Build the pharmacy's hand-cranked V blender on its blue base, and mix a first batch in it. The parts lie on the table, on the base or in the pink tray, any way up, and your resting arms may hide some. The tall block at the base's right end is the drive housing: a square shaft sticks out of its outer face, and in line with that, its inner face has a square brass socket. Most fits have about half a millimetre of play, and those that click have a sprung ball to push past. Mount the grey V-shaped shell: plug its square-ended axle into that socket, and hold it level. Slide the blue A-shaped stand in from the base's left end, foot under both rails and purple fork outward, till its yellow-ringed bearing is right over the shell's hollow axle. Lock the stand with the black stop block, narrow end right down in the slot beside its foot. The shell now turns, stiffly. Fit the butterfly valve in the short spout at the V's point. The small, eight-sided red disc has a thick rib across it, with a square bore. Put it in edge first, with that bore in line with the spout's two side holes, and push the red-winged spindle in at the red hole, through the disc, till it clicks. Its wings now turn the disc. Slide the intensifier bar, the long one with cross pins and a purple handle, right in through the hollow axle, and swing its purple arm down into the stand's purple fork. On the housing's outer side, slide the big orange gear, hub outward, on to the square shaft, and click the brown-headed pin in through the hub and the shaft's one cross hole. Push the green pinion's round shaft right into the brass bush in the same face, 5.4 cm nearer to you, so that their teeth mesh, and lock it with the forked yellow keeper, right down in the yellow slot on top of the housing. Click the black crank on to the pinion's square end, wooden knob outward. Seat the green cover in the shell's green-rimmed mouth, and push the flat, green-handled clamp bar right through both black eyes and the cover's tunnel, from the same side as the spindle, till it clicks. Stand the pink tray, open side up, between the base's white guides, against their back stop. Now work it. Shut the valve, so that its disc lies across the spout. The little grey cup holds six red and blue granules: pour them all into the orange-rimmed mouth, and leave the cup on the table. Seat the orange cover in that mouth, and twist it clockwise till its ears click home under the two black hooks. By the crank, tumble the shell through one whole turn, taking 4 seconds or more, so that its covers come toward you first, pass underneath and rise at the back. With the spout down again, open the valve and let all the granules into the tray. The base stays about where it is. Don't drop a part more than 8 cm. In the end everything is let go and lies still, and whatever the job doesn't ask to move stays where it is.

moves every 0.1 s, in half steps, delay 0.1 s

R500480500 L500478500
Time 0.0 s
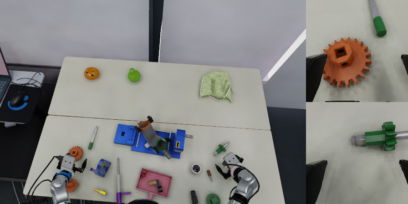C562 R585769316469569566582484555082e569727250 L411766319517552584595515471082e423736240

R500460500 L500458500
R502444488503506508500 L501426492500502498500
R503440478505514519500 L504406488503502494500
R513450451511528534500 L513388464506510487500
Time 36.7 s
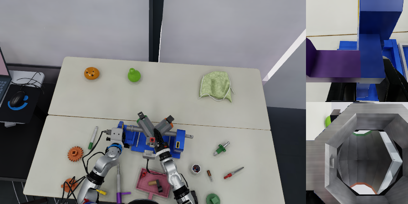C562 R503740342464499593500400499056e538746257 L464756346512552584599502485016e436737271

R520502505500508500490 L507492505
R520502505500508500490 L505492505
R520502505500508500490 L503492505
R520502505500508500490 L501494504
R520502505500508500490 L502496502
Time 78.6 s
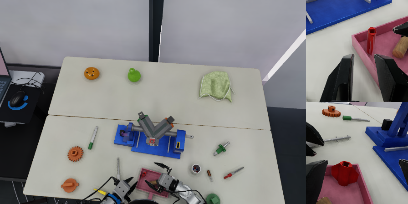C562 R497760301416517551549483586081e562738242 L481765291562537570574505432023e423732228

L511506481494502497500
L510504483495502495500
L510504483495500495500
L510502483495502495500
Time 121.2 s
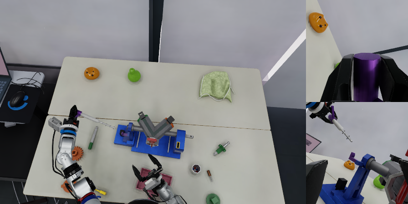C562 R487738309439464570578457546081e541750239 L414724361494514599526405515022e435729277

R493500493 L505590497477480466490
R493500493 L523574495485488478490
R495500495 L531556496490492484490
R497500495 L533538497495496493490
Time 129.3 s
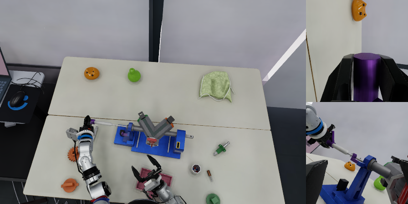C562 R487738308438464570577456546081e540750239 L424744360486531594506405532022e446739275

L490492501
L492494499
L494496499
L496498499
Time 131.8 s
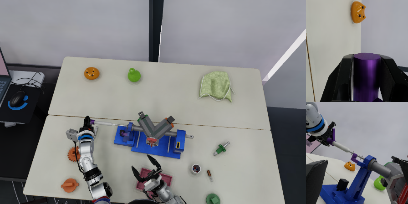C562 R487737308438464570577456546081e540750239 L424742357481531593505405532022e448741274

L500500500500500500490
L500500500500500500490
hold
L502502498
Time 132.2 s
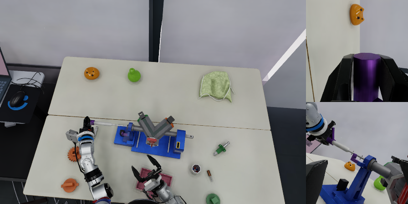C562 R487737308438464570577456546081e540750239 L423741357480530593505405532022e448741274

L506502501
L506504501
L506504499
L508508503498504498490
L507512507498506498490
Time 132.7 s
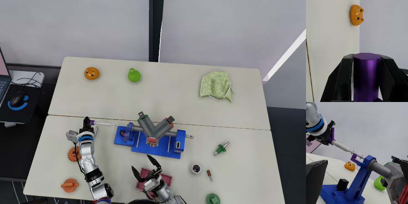C562 R487737308438464570577456546081e540750239 L423742357480530593504405531022e448741274

L506516511499508496490
L506518513499508496490
L506514511499508496490
L507504507502506500490
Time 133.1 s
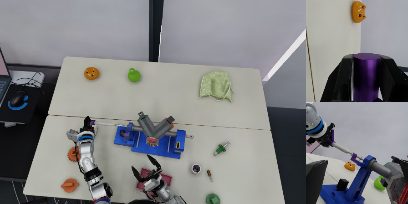C562 R487737308438464570577456546081e540750239 L424744359484531594504405532022e448741274

L510494503504504503490
L512488504505504505490
L512492498503500505490
L511498492499496504490
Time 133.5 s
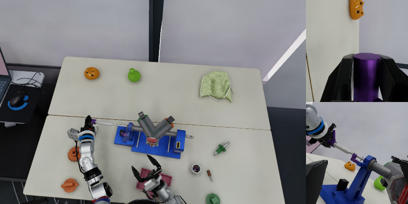C562 R487737308438464570577456546081e540750239 L426743359486528595505405529022e448741274

L508502489
L507506495496498501490
L508510501492502499490
L510514503492504497490
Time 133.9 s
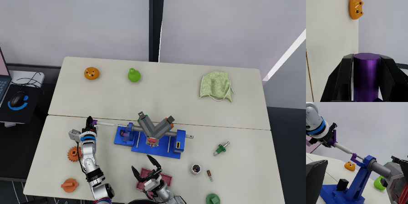C562 R487737308438464570577456546081e540750239 L427743358484530594504405531022e449742274

L512508504494504501490
L512498504497504506490
L512494504497504506490
L511494495499500506490
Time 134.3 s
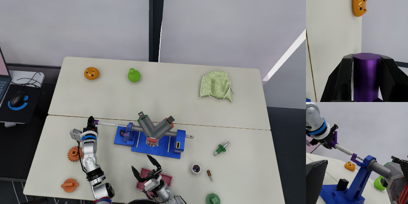C562 R487737308438464570577456546081e540750239 L429743359486532594505406533022e450742274

L508498489501494504490
L508496489504494503490
L507502497504498499490
L506506503505502497490
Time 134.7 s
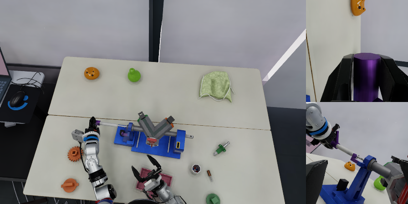C562 R487737308438464570577456546081e540750239 L430743357484531594505405532022e451743273

L507508505
L506508503
L504508503
L502506500
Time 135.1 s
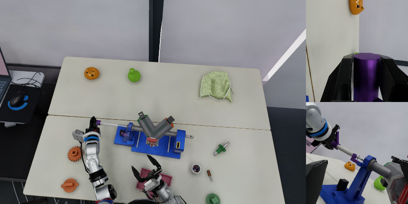C562 R487737308438464570577456546081e540750239 L431743358485529595505405530022e452743273

L502506500
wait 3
L502500498498500502490
L504498499495500503490
L508498497
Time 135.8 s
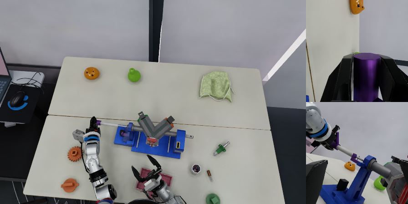C562 R487737308438464570577456546081e540750239 L431744358485530594505405531022e452743273

L514498498
L516498498
L513500496
L513498496
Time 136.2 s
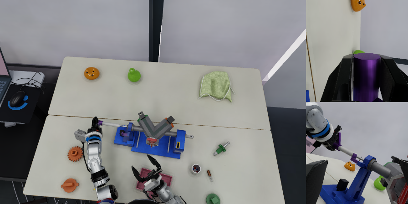C562 R487737308438464570577456546081e540750239 L434743357486530594504405531022e453743273

L513498496
L515500496
L517500496
L516500498
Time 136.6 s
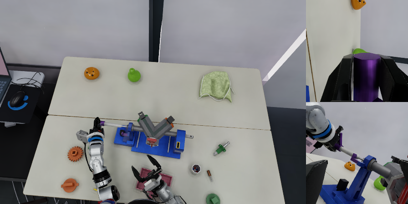C562 R487737308438464570577456546081e540750239 L436743357486530594504405531022e455744272

L514500498
L515500496
L515498496
L515498496
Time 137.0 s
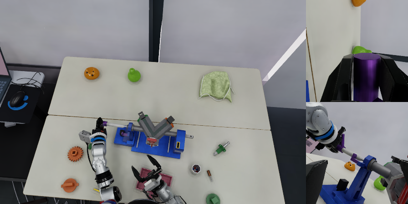C562 R487737308438464570577456546081e540750239 L439743356486530594504405531022e457745272

L515500496
L515500496
L514500498
L517500496
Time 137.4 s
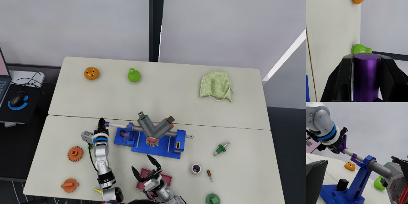C562 R487737308438464570577456546081e540750239 L441743356486530594504405531022e459745271

L517500496
L517498496
L515500496
L517500496
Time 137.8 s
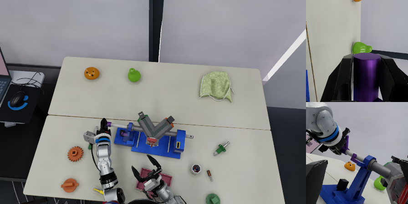C562 R487737308438464570577456546081e540750239 L444743356485530594504405531022e460746271

L517498496
L517500496
L516498498
L518498499
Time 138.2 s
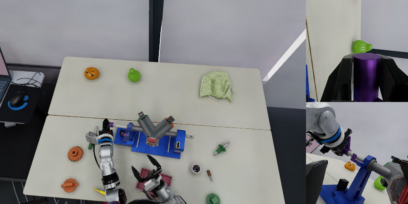C562 R487737308438464570577456546081e540750239 L446743355485530594504405531022e462746270

L519500497
L514498498
L508498497
hold
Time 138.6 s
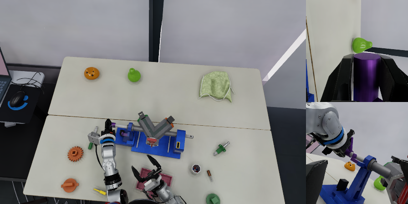C562 R487737308438464570577456546081e540750239 L448743355485530594504405531022e463746270

hold
hold
hold
hold
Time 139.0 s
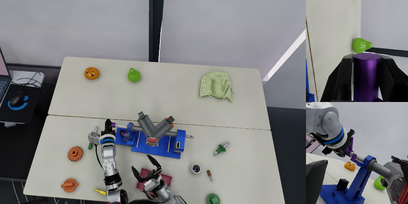C562 R487737308438464570577456546081e540750239 L448743355485530594505405531022e463746270

hold
hold
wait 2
L502502500500500500514
L504502499500500500506
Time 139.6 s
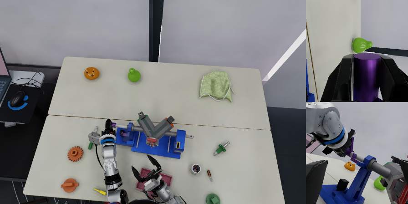C562 R487737308438464570577456546081e540750239 L449743355485530594506405531022e463746269

L486496484
L470490469
L457474449503502505500
L450456440507502509500
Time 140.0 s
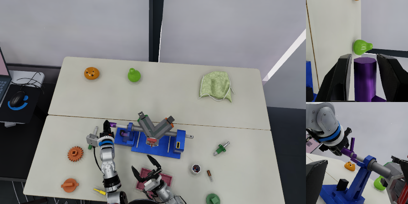C562 R487737308438464570577456546081e540750239 L444742350484530594507405531028e461748267

L473412462526506532500
L498378488541508552500
L527360506552514572500
L543358510553514580500
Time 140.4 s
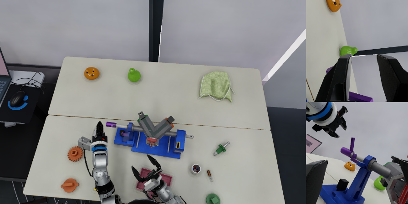C562 R487737308438464570577456546081e540750239 L442723346484505599534406511028e456748266

L563366509554518585500
L576378505552520586500
L589402499548522588517
L596418496544524589517
